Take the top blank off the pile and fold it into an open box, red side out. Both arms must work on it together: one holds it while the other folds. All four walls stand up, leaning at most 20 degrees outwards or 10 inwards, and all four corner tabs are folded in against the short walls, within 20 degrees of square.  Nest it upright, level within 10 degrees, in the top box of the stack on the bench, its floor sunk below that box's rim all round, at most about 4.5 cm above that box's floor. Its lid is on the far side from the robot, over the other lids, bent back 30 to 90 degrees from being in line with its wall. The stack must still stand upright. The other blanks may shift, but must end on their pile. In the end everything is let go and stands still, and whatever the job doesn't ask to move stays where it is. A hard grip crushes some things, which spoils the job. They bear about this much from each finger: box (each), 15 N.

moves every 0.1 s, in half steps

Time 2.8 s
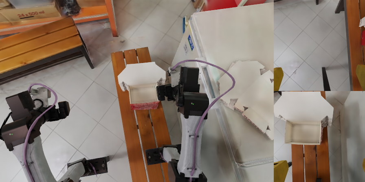C574 R540679305492588547598500518095 L415681286493589545599500515095

R526496507504488490460
R553492513508478477460
R596488517509474468475
R618484519510472461495
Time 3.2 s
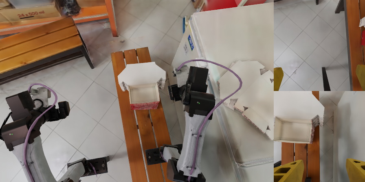C574 R551679306498588547597490522052 L415681286493589545599500515095

R633478513510472459500
R633472504511470457500
R634470491506470457500
R635472482504470455500
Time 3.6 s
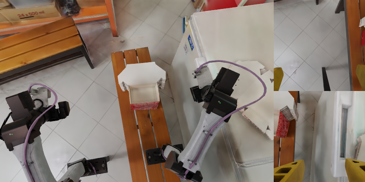C574 R572678305511587549593473526051 L415681286493589545599500515095

R636474469499470455500
R634476459496470454500
R633474444493470455500
R629472435490470454500
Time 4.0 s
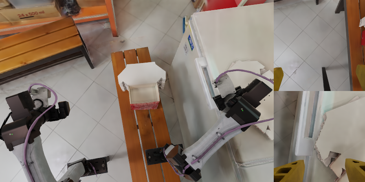C574 R599675294529584546582454533051 L415681286493589545599500515095

R624472422486470454500
R617476412482470456500
R608476400479474459500
R602476394476478462500
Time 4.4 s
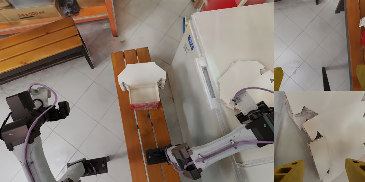C574 R620673276543582539570443543051 L415681286493589545599500515095

R574480416482486473500
R550484441491492482500
R523488476498492490500
R510488498502492495500
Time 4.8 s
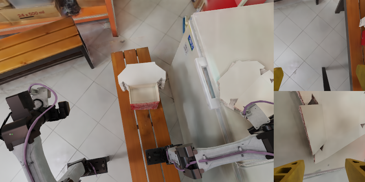C574 R628672265549581533565441548051 L415681286493589545599500515095

R504490509503492497500
R504490509506494498500
R501492508506494498500
R503492507506496498500
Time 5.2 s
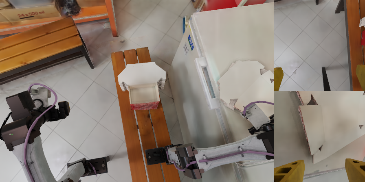C574 R628672266549580534563440549051 L415681286493589545599500515095

R502492506
R501494504
R501496502
hold
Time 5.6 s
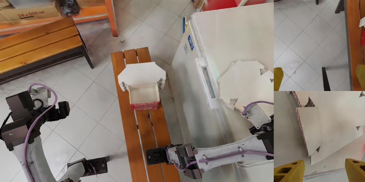C574 R628671266549579536562439549051 L415681286493589545599500515095

hold
hold
R512520504496502501500
R523540510493504503500
R530578520489504509500
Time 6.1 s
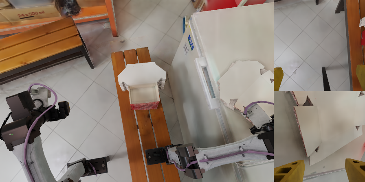C574 R630673267550579536562439549051 L415681286493589545599500515095

R531610524485506517500
R530616531483504518500
R527608530484504515500
R521582520489504509500
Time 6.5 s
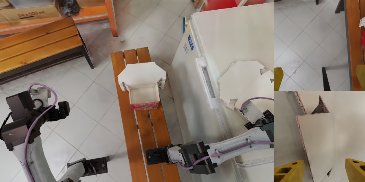C574 R634690272541586531568449553051 L415681286493589545599500515095

R512562513493504505500
R505542502494504502500
R500534500496504501500
R495528498494504502500
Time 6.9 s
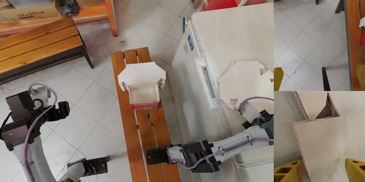C574 R635697273539587530569450553051 L415681286493589545599500515095

R490528497494504502500
R488520496494504502500
R488514496494504502500
R485512495495504504500
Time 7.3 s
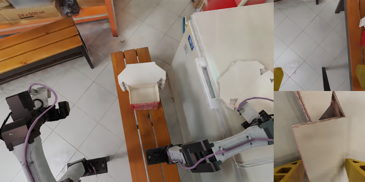C574 R636698273540587530569450553051 L415681286493589545599500515095

R485512495495502504500
R485512495495502504500
R485512495495502504500
R485512495495502504500
R485512495495502504500
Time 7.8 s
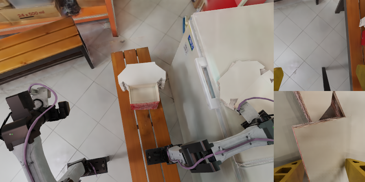C574 R636698273540586530568450553051 L415681286493589545599500515095

R485512495493502505500
R485510495496502506500
R488508496496502506500
R488508496499500507500
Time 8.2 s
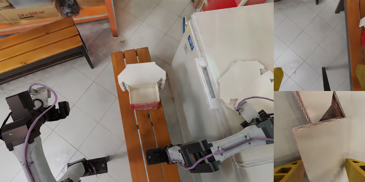C574 R636698273542586528568450553051 L415681286493589545599500515095

R490508496499500507500
R490508496499500507500
R490508496498500505500
R490508496498500505500
R490508497
R490508497
R492508497
R492508497
R492508497
R492508497
R492508497
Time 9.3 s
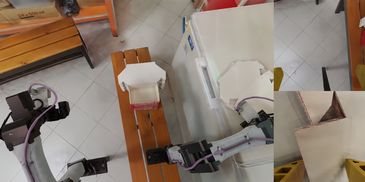C574 R635698273541587528569450553051 L415681286493589545599500515095

R495508498
R495508498
R495508498
R495508498
R495506498
R495506498
R495506498
R495506498
R495506498
R496506500
R492506497
R489504494
R482502488498498505500
R478500483
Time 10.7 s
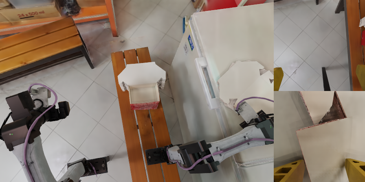C574 R634698272541587528569450553051 L415681286493589545599500515095

R474498478
R469496478
R468494474
R469492472
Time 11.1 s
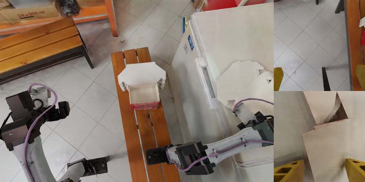C574 R630697271540587528569451554051 L415681286493589545599500515095

R474492474
R479494476
R485490480499502503500
R489484483
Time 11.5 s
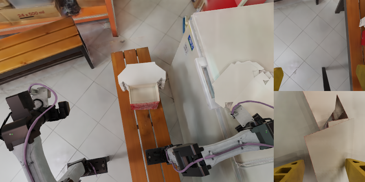C574 R627696269539587529569452554051 L415681286493589545599500515095

R495478487
R499472487
R504474490
R515476494501502491500
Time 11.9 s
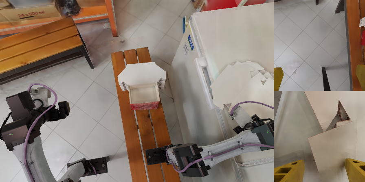C574 R624696267534590527572457555051 L415681286493589545599500515095

R525476498504500488500
R528476500503500486500
R528478500503500486500
R530478499503502486500
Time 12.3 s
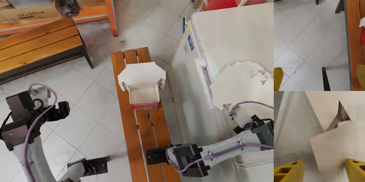C574 R623695267534590527572457555051 L415681286493589545599500515095

R530478501505502485500
R529478501503502486500
R529478503503502486500
R527480504503502486500
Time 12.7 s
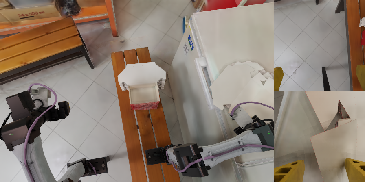C574 R624695266533590526572457555051 L415681286493589545599500515095

R523484504504500488500
R522484506504500488500
R518484508504500490500
R513486510504498490500
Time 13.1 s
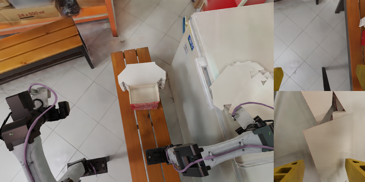C574 R626694266537589526571455554051 L415681286493589545599500515095

R508490510504498494500
R503492507
R498494505
R498496505
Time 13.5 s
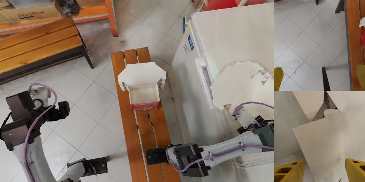C574 R627693266539588527570453553051 L415681286493589545599500515095

R497498503
R497498503
hold
R497500503
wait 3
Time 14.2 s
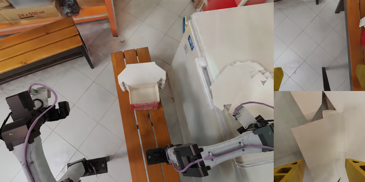C574 R627693266539588527570453553051 L415681286493589545599500515095

hold
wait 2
R507490508512492487500
R516480519524484473500
R510476520534478462500
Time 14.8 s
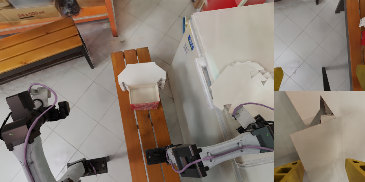C574 R627693268540586532568449553051 L415681286493589545599500515095

R507468512540476456500
R504466509541474453500
R504464511543474450500
R504466511543474450500
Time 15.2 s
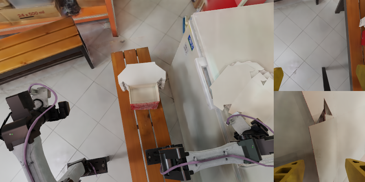C574 R625692267551567553551426544051 L415681286493589545599500515095

R504466509542474449500
R503462507541474447500
R499460509541474447500
R498464505536476451500
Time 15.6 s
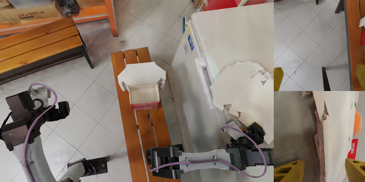C574 R625692266557545569532411531051 L415681286493589545599500515095

R496470501534478456500
R500482500524486469500
R501496502516492481500
R501496504508496488500
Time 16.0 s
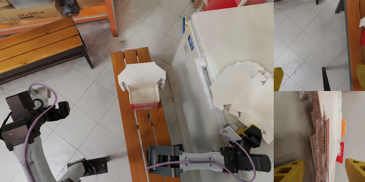C574 R624692265557530577520405522051 L415681286493589545599500515095

R501498504506498493500
hold
hold
hold
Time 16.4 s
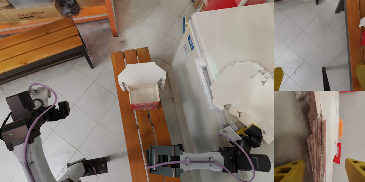C574 R625691266557527578518404521051 L415681286493589545599500515095

R499504498
R499504498
hold
hold
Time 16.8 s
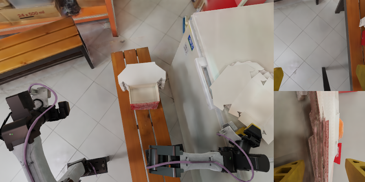C574 R624692266557527578518404520051 L415681286493589545599500515095

hold
hold
hold
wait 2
R500500500500500500460
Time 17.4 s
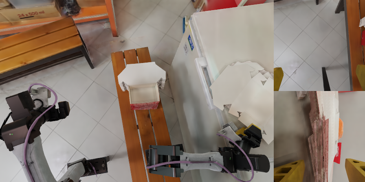C574 R625691266557527578518404520042 L415681286493589545599500515095

R500500500500500500460
R500500500500500500473
R500500500500500500493
hold
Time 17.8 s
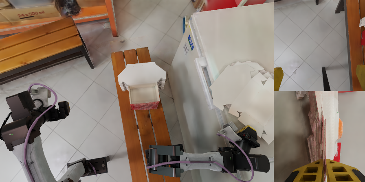C574 R625691266557526578517404520002 L415681286493589545599500515095

hold
R498502501
hold
R490496497503498497500
R483492494507494495500
R468490480509492490500
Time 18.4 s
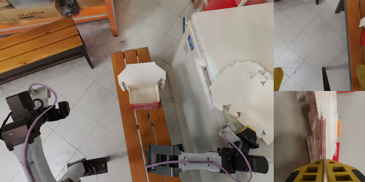C574 R623691264557524579515403518002 L415681286493589545599500515095

R458488470513492488500
R451488464514492486500
R448488463516492485500
R455494464514494486500
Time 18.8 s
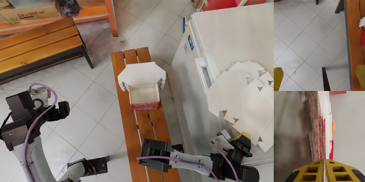C574 R616690257559515580509401511002 L415681286493589545599500515095

R462494464513496488500
R477496475508498493500
R488498486505500496500
R497498497
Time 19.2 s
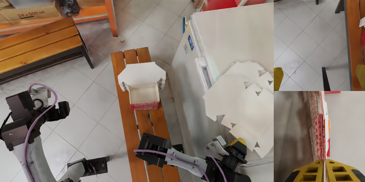C574 R613690252560509579506400507002 L415681286493589545599500515095

hold
R500496500500498500540
R500496500500498500540
R500498500500500500526
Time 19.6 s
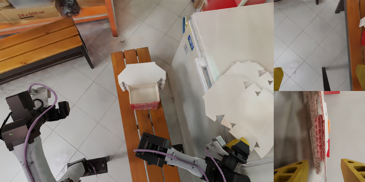C574 R612690252559509580506400507042 L415681286493589545599500515095

hold
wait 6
R504496500
R508496499499502498500
R519494505499504496500
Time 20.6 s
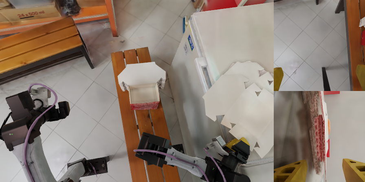C574 R612690252560509580506400507045 L415681286493589545599500515095

R530492510499506496500
R539494521499506496500
R541496527499504496500
R542494530499504496500
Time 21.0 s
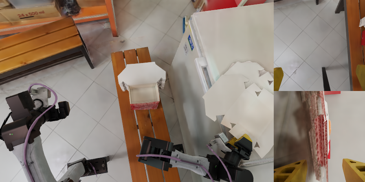C574 R616691256559510580506400507045 L415681286493589545599500515095

R544494530500506494500
R544492530500506494500
R542494530500506496500
R536498526499504498500
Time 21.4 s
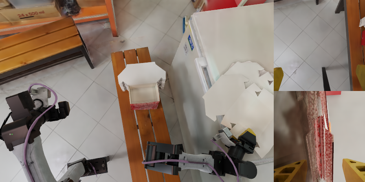C574 R621691261558509581505400507045 L415681286493589545599500515095

R529500525500502500500
R521502515500502500461
R514502507501502502461
R510498503500502500481
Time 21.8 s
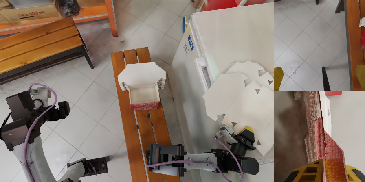C574 R624692264557510581506400508003 L415681286493589545599500515095

R507498501
R507500501
R507500501
R507500501
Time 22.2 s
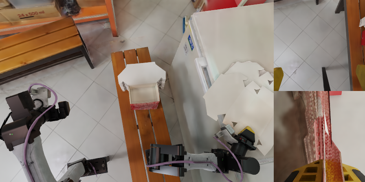C574 R624692265558510581506400508003 L415681286493589545599500515095

R505500502
hold
hold
hold
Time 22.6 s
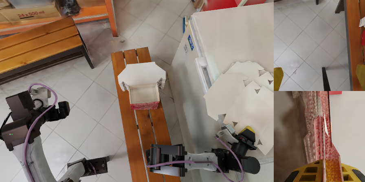C574 R625692265558510581506400508003 L415681286493589545599500515095

hold
R493492499502500506500 L500500500500500500460
R488486496503498512500 L500500500500500500460
R482458492502498514500 L500500500500500500460
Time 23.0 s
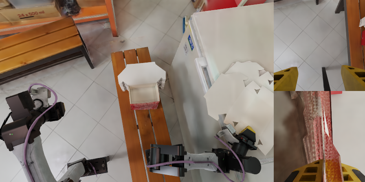C574 R625691265558511581509401507003 L415681286493589545599500515051

R476432488501498513500 L500500500500500500460
R470398490502496510500 L501500502502500499460
R468384489504496509500 L501498504502500499480
R468386513512490514500 L507492523511494489500
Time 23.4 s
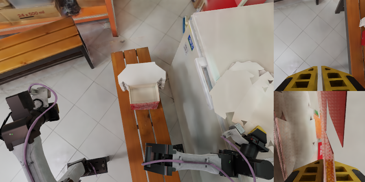C574 R623671263559510580509401507003 L415681286493589546599500515005

R470394532520484522500 L512486540518490480500
R468428571528470538500 L518480566526486468500
R468454603534458551500 L522476582531484459500
R464480625534450564500 L524470592533482454500
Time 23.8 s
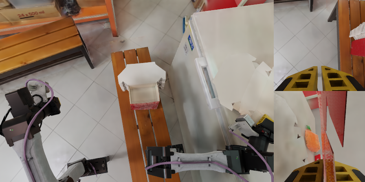C574 R620658275546508589523403497003 L417680294502584553597485521005

R459486627531450567500 L524464592534482452500
R447478625527450567500 L526458591532484452500
R438468624524450564500 L527454588532488450500
R428468622517450564500 L528452586532490450500
